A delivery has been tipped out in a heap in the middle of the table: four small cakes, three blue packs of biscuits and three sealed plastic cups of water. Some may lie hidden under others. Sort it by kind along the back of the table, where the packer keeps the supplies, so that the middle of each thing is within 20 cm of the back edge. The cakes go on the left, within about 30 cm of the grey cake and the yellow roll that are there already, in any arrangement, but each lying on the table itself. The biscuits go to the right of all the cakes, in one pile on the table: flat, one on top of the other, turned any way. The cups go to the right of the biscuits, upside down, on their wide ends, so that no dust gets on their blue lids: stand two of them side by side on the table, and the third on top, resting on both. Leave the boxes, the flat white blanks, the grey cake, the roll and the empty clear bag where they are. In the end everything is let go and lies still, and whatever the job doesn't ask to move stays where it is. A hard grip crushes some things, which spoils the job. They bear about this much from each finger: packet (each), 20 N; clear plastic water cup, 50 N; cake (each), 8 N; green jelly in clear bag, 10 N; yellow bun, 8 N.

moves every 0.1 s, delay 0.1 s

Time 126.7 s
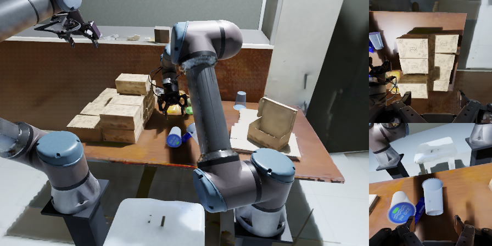C533 R489644480514569429404526506076 L406560476506589546401501510088

R497501490496499500500
R498501495
R499501498
hold
hold
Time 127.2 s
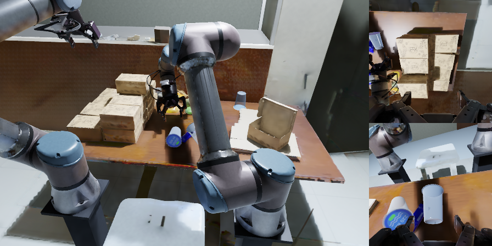C533 R489645478515566426403526504076 L406560476506589546401501510088

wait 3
R502509489
R504519478
R506526469
R506529465
R506527468
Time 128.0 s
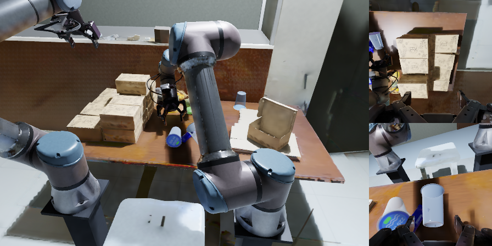C533 R490650473515566426404526504076 L406560476506589546401501510088

R505523472
R504518478
R504513482
R503509487500499500483
R502506490500499500483
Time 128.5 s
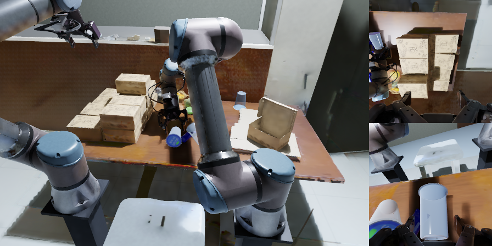C533 R491656465515566426404526504076 L406560476506589546401501510088

R501503494500499500483
R501501497
R500499499500500501460
R500498500500500501460
R500497501500500501460
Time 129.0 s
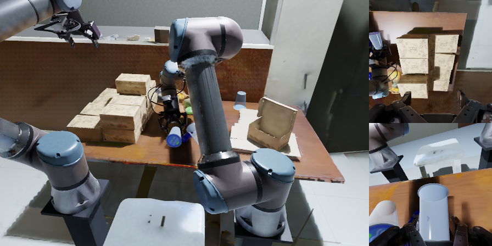C533 R491657464515566426403526503059 L406560476506589546401501510088

R500497501500500500460
R501494501500500500460
R501491501500500500460
R501483500501500500460
R501475500
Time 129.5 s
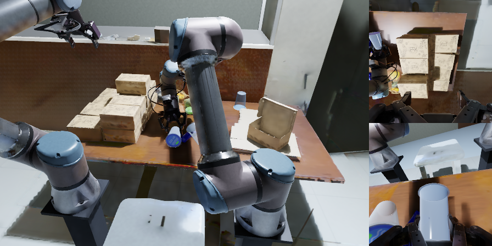C533 R491656464515566426403526503052 L406560476506589546401501510088

R501477500
R501482501
R501489501
R501493501
R501496501
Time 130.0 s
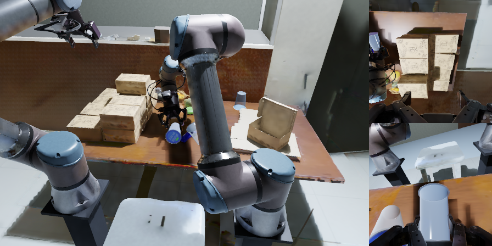C533 R491651464515566427403526503052 L406560476506589546401501510088

R501497500
R501498500
hold
hold
hold
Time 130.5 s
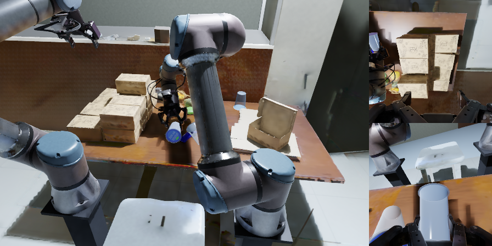C533 R491650464515567427403526504052 L406560476506589546401501510088

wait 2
R502482502
R504463505501500499490
R516446518508502490490
R526434530515503481490
R541436546523505473490
R553440558529506468490
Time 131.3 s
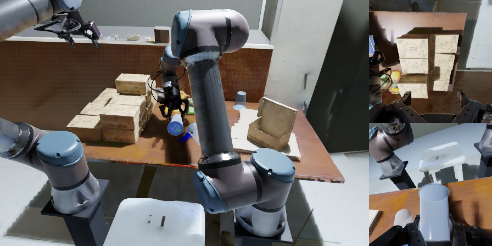C533 R496637469521570432406535507052 L406560476506589546401501510088

R563454569534508467490
R570466576537509467490
R574479581540510468490
R577487584542511470490
R578492585544511472490
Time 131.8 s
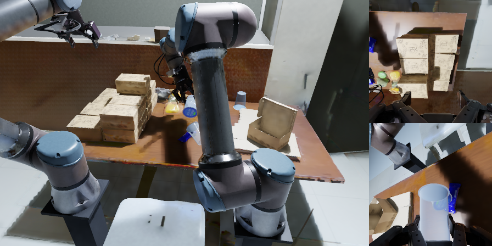C533 R516627491542580458424557532052 L406560476506589546401501510088

R579495585545512474490
R579496585547512477490
R579497585548512480490
R578500585549511483490
R578502584549511485490
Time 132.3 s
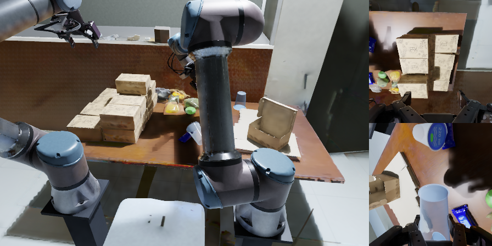C533 R539626517559580491443549566052 L406560476506589546401501510088

R576513582550510488490
R574524579550509490490
R563536566545507493490
R552544553540506495490
R536545534529504497490
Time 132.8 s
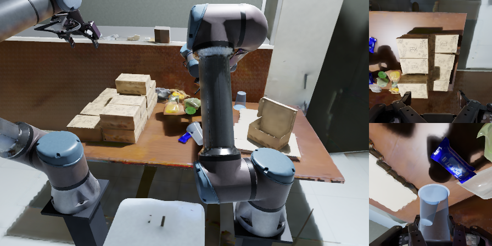C533 R560632541567570525454514588052 L406560476506589546401501510088

R522543520518503498490
R512537510510501499490
R506530505505501499490
R503524502
R501518501
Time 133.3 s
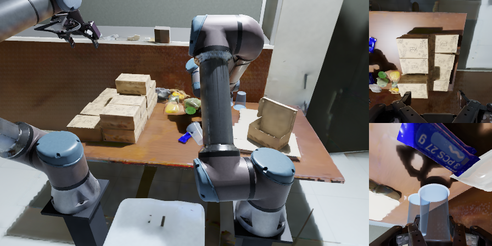C533 R565643546569564534456500590052 L406560476506589546401501510088

R501513501
R500509501
R500506500500500500514
R500505500500500500513
R500503500500500500513
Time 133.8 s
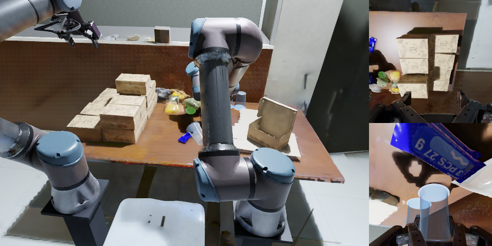C533 R566646546569564534456500590052 L406560476506589546401501510088

R500503500500500500513
R500502500500500500513
hold
hold
hold
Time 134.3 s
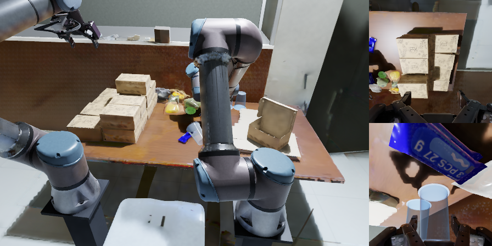C533 R566647546569564534456500590066 L406560476506589546401501510088

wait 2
R491483494499499501500
R482467488498498501500
R471462468492487506516
R462462450486477511516
R457473428480465515516
R453483412477456519516
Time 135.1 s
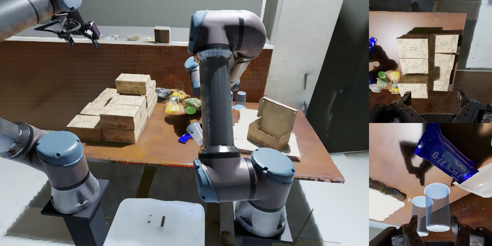C533 R559639538561570536445505584076 L406560476506589546401501510088

R452490401478449520505
R450495394480444521500
R448497391484441521500
R448498389487439521500
R447498389492438521500
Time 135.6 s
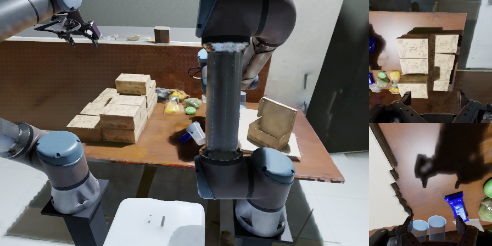C533 R545637507522589540409504541081 L406560476506589546401501510088

R447497388496437521500
R447498389502438521500
R448498391506439522500
R451503407508447520500
R454509423510455518500
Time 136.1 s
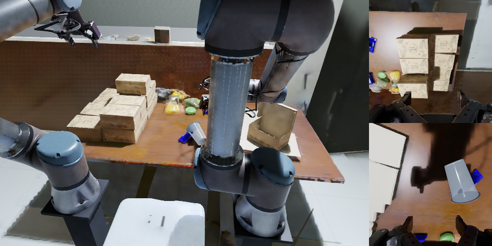C533 R530637473475590536404483477081 L406560476506589546401501510088

R466508449508470513500
R477506469506481508500
R487503484504490505500
R493501493502495502500
R497500497
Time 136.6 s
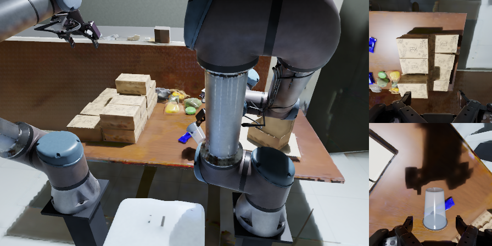C533 R522639461457584533416475452081 L406560476506589546401501510087

hold
hold
hold
hold
hold
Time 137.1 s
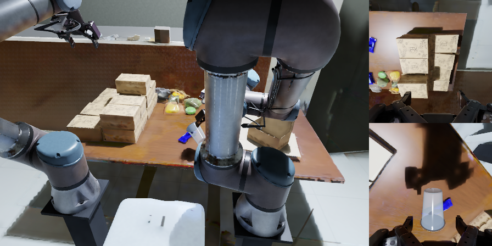C533 R522639460456583533416475451081 L406560476506589546401501510087

R494513505
R488526510
R483535513
R480540515
R481537513
R483533512
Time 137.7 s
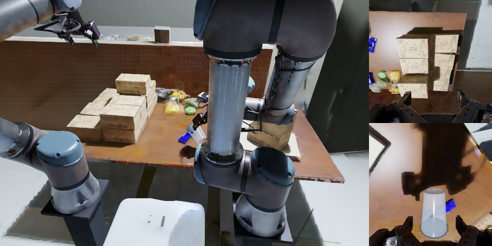C533 R518647464456583533416475451081 L406560476506589546401501510087

R486526509
R489521507
R492515506500500500484
R494511504500500500484
R496506503500500500484
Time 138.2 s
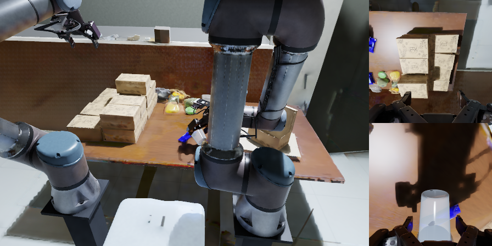C533 R514654466456584533416475452081 L406560476506589546401501510087

R498503501
R499501501500500500460
R500500500500500500460
R500499500500500500460
R500498500500500500460
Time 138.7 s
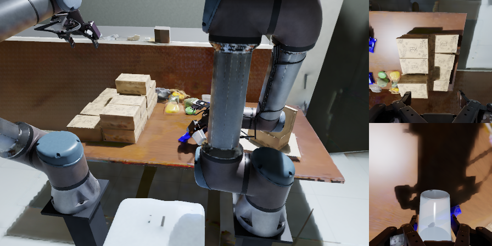C533 R514655466456583533416475452057 L406560476506589546401501510087

R500495500500500500460
R500492500500500500460
R501484500501500500460
R501477500
R501479501
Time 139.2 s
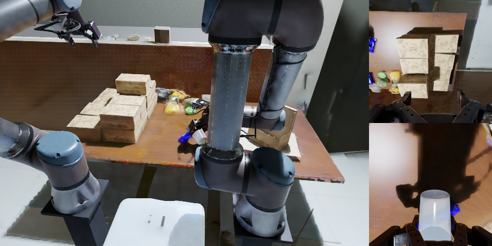C533 R514652466456583533416475452057 L406560476506589546401501510087

R501484501
R500490501
R500494501
R500497500
R500498500
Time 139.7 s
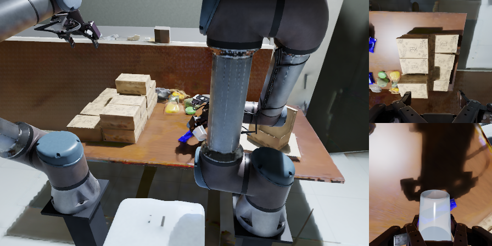C533 R514649466456583534416475451057 L406560476506589546401501510087

hold
hold
hold
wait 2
R503486504501499498490
R506471507503498496490
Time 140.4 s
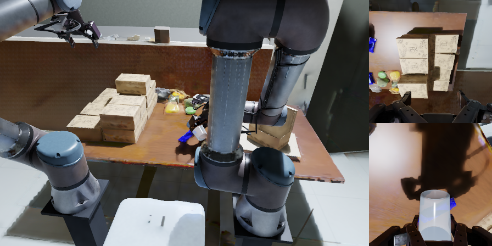C533 R514648466456583534416475451057 L406560476506589546401501510087

R517465522511491485490
R526463534518485475490
R537467549524478463490
R546471560528474454490
R552474568527471447490
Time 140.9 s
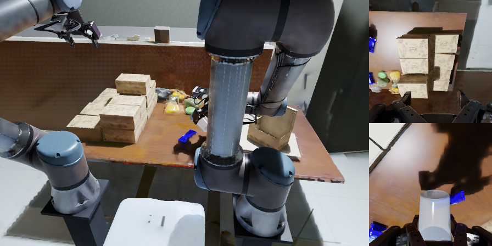C533 R521638476470585543421503438057 L406560476506589546401501510087

R555476572525470443490
R556477574521470439490
R557477575518470437490
R557478575513472435490
R557478574508473433490
